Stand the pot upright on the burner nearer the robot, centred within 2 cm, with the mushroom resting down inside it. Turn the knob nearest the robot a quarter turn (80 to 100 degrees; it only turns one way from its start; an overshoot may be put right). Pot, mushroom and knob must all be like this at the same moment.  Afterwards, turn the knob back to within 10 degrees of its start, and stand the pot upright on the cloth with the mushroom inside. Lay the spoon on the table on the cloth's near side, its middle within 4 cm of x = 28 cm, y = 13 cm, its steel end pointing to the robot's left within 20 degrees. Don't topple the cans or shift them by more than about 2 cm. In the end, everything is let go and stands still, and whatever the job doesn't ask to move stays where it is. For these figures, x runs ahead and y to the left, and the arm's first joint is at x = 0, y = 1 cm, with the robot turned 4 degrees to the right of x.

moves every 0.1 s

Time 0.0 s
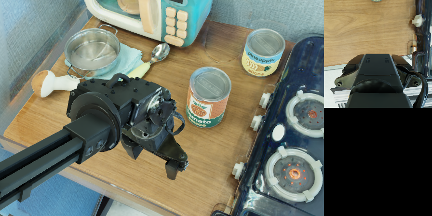C557 R496628311508600501415506553051

R493500509500497499500
R485498520500494499500
R474499533499488498493
R467499543499485497493
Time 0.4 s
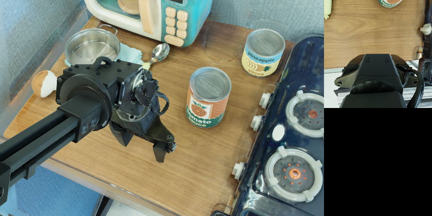C557 R491628319511599501411509546047

R461500546499483497491
R459501545498482497495
R459501545498482497493
R460501544498483498495
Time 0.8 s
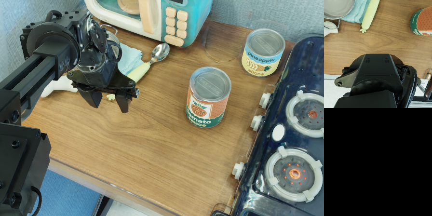C557 R477628337515599501404514525037

R460501543497484498492
R460501543497484497495
R460501543498484497493
R460502543498485497495
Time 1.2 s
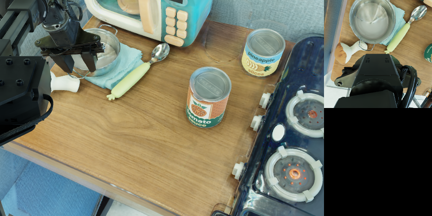C557 R464629355519598501402519505029

R465509540498484497492
R469515536498483497495
R483520520497488498495
R494522508498493499500
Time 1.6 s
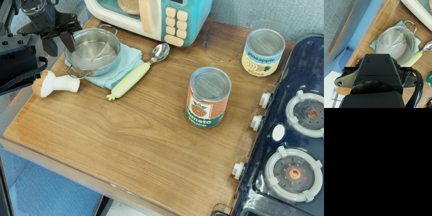C557 R456634366522597502404522486022

R499512502500497499500
R499501502
R498497502
R499496502
R499497502
R499496502
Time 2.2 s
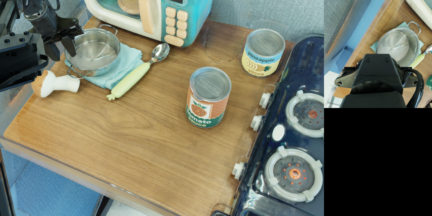C557 R456637367523597501404523483021

R499497501
hold
hold
hold
R501505501
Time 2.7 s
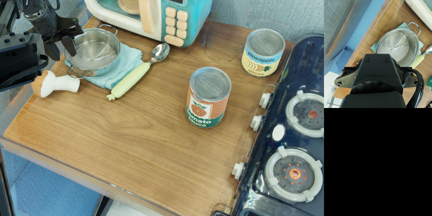C557 R456637367523597502404523483021

R503511501
R504513500
R504515499
R502511498498499500479
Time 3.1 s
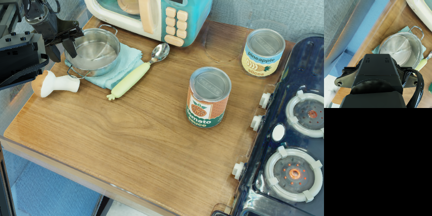C557 R455640368523597504404523482021

R501506498498499500479
R501503498499500500491
R500502498499500500493
R501503498499501500493
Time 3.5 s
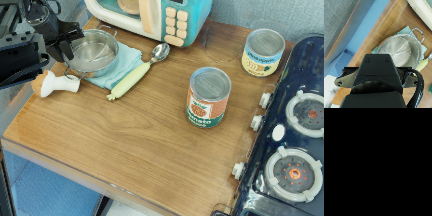C557 R455641368523597504404523482008

R501503498499500500493
R501492498
R500482499
R500478500
R500479500
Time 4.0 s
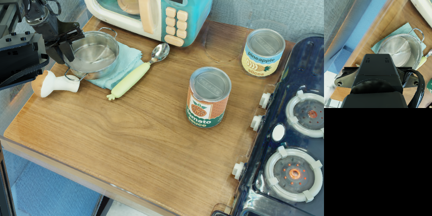C557 R456639367524597501405524480008

R499483502
R499489501
R499494500
R498494500
R499494500
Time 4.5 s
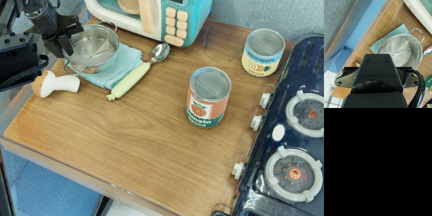C557 R456637367524597502405524481008

R499495500
R499496501
R499498500
hold
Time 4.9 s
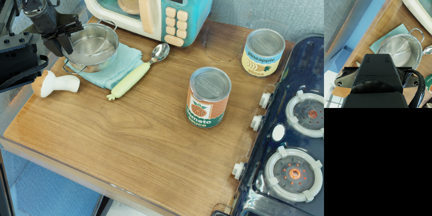C557 R456636367524597502405524481008

hold
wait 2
R502486497
R503472495
R514468483
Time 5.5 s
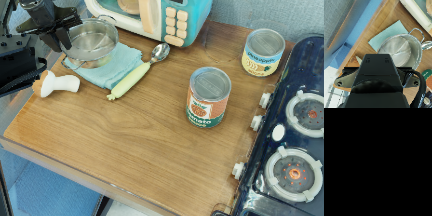C557 R457629365524597501405524480008

R524471469
R532483458
R537493456
R538497456502503500493
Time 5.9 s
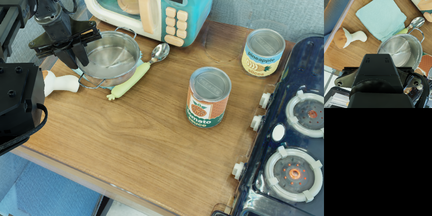C557 R468623349523597500405523479008

R537498456502502500493
R538498455
R538498456502503500493
R540498458502503500493
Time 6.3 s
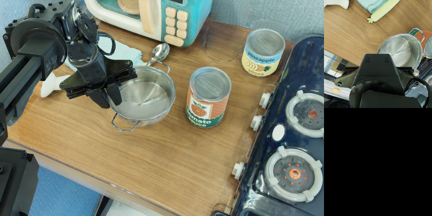C557 R481622331523597501405522478008

R543499460502503500493
R548499464502504499493
R551500466501505499493
R555500472502506499493
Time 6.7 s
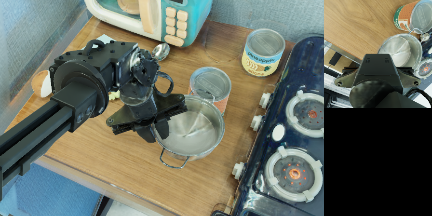C557 R499622317522598502405522477008

R557501475501506499493
R560502479501505500493
R561501483501505500493
R560506484500506499493
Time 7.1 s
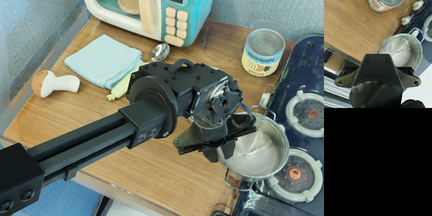C557 R517621311521598503405521477008

R557509484500505499493
R540517488500503500493
R523524492500503500493
R509523496
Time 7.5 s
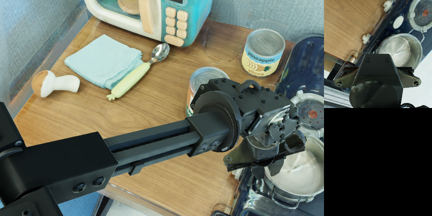C557 R533627307522598502404522481008

R504518499
R502511499
R501507499
R500507498
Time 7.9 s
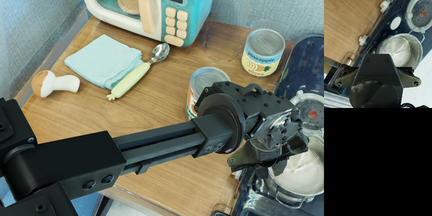C557 R534628308524597504405524481008

R500507498
R500507498
R500507498
R499505498
R499504498
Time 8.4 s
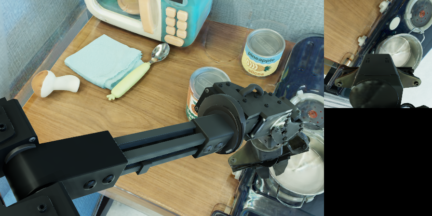C557 R535628308524597504405525481008

R499504499
R499503499
R499503499
R499502499
R499502499
R500502499500500501514
R499501499500500500514
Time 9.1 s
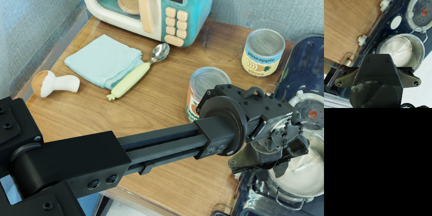C557 R534630307522597503404522481014

R499500500500500500510
R502493503
R503493503
R502495502
R501496502
R497483501500498500500
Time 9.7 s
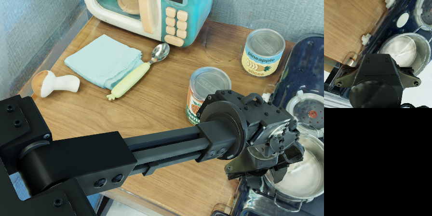C557 R533631306520598502404520481020

R493468500500497500500
R477470511499487500500
R461480522498478501500
R450493531497475502505
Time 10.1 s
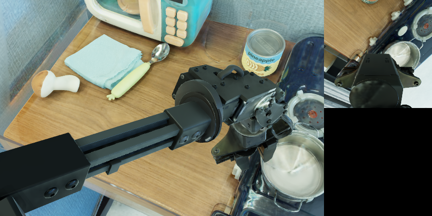C557 R525622311520598505408521465021

R446501534497474503505
R444505534496473503505
R444505533496474503500
R444505533496474502500
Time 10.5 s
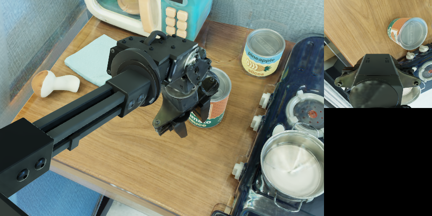C557 R505623325514599508424516437026

R444505532496473502500
R444506532495473502505
R444506532495474502505
R445507532495474502505
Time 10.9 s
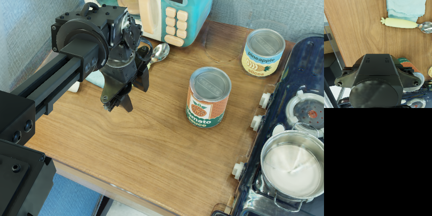C557 R485625337509599507448510415031

R444507531495473502500
R444508531496474502500
R444508530496475502500
R449517526495474503505
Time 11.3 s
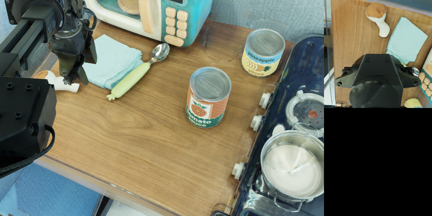C557 R465627350504600505480506402033

R453526523495473503505
R472530512495480501500
R487530503496487501500
R495517500498494501500
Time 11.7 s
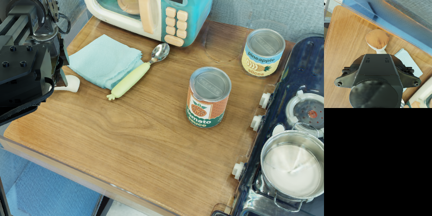C557 R456637354501600500506500400037

R498506500
hold
hold
R500508500
R501514500
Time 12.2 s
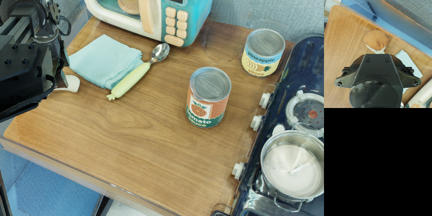C557 R455638355501600501506501400037

R501517500
R500517499
R500516499
R500516498
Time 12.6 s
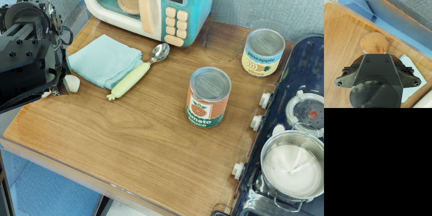C557 R455644355501600501507501400037

R500510498499500500462
R499504498499500500462
R500501499500500500476
R499501499500500500480
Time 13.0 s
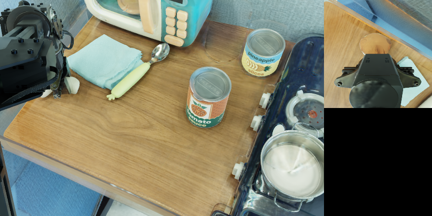C557 R455646355501600501507501400020

R499501499500500500480
R500501499500500500480
R501483500500503500490
R500467500500506500490
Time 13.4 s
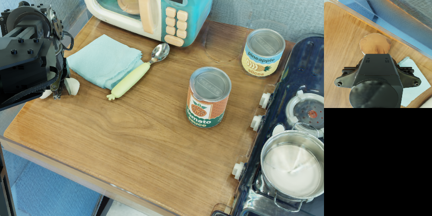C557 R455645354501600499505499400020

R504451498500517500490
R509439497502525500490
R524444490502528500490
R537454482502531500490
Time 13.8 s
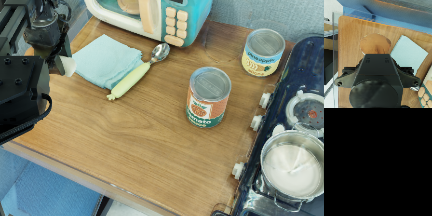C557 R460625351501600499471499404020

R550472475501531499490
R555485470501528500490
R557494467500527500490
R558496467500527500490
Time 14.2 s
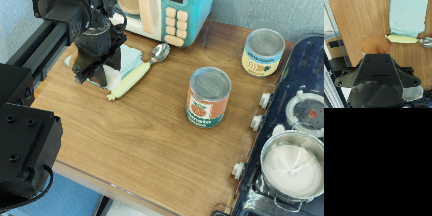C557 R480620340501600498438499421020

R558497467500526500490
R558498468501527499490
R559498468501527499490
R559498468501527500490
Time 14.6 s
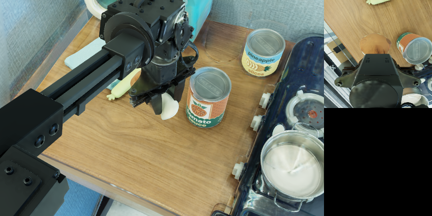C557 R501620328500600497415498447020

R560498468500527500490
R560499468500528499490
R560498468500527499490
R559501468499527501490
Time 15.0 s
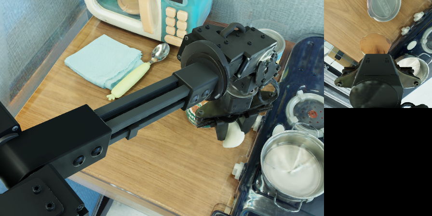C557 R523619317501600499402501478020

R557501468499526501490
R555503468500524501490
R537509477500519501490
R521514485499515501490
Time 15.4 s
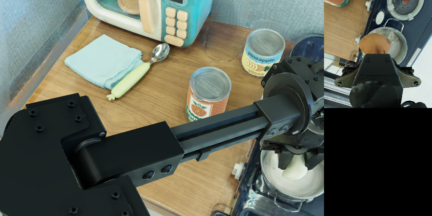C557 R540620307501600499400501506020

R509509493499508501490
R504503498
R502499500
R501498501
hold
R501498501
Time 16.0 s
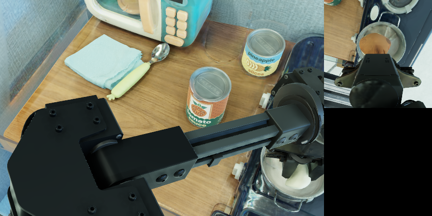C557 R542623305498600497401499513020

hold
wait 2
R500506500
R500513500
R500518500
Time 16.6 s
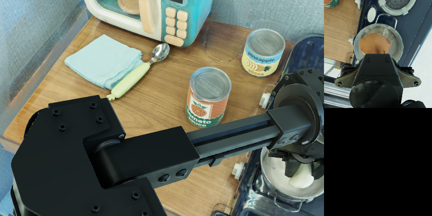C557 R543624306501600498401501513020

R499519499
R499517499
R498516499
R498511499500500500514
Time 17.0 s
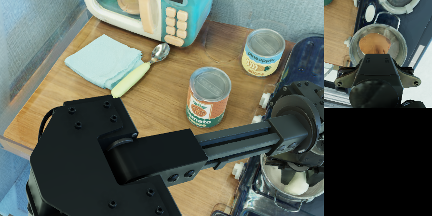C557 R543630305501600498401501513021

R498505500500500500513
R499502499500500501510
hold
R499502500
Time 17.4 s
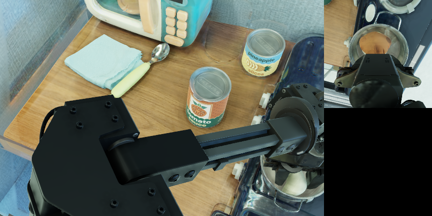C557 R543631305500600498401501513032

R499502500
hold
R499488500499498500500
R499474500499497501500
R496467500494486503500
R497464501491474504500
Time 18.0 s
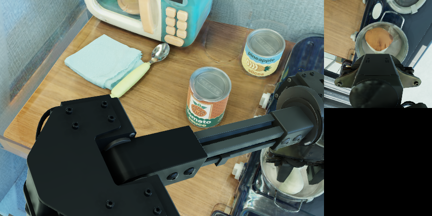C557 R542624305495600493400495501032

R486476509490470505500
R475489516489470505500
R467497520488469506500
R463499522489468506500
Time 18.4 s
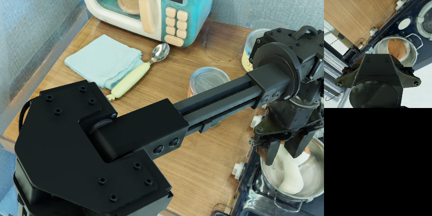C557 R534619310494597476409485462032

R467505520489467506500
R471510517488468506500
R482518511487469506500
R491525507488468507500
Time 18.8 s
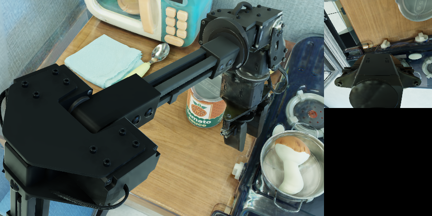C557 R525623316500592461436470429032

R499533502488471507500
R504536500488473506500
R503530498493485503500
R501525496497496501500
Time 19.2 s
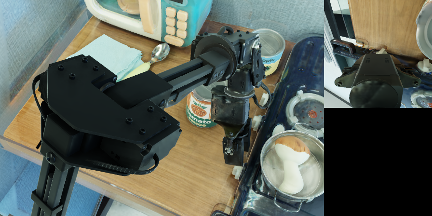C557 R525635316506587451461457419032

R501512496
R501504497
R502500499
hold
hold
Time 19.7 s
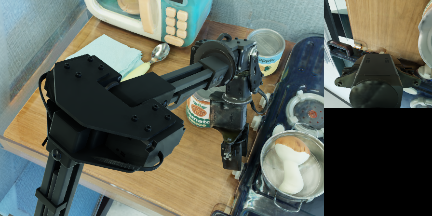C557 R525638315506587450462456419032

R502500499
hold
hold
hold
R499505497500500500507
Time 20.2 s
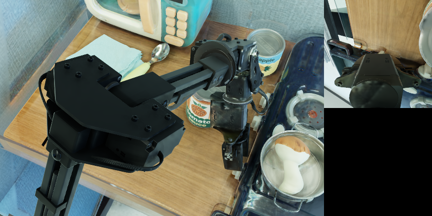C557 R525638315507587450463456418033

R497509496500500500507
R497508495
R498507497
R499507497
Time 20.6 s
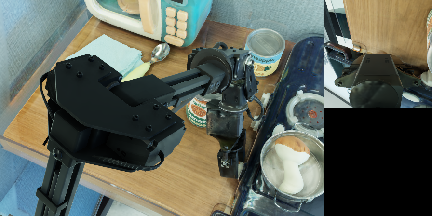C557 R524641314507587450463456418038

R498507497
R499505497
R500503498500500500461
R499501499500500500461
